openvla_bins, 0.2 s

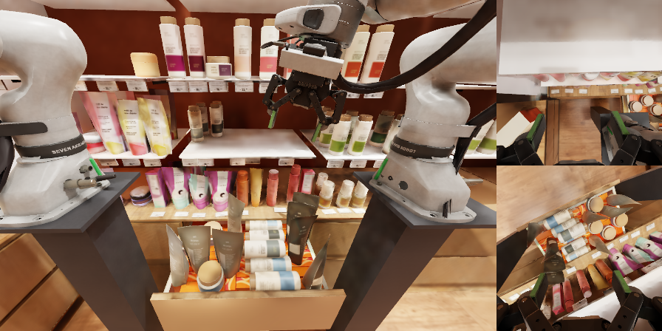R 94 -68 384, -20 85 48, -92 -34 21, 91. L -699 -354 432, -1 55 84, 100 -2 3, 91. Camera 851, 1 -89 -46

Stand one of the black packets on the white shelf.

128 127 127 128 128 128 255 128 128 128 128 128 128 255
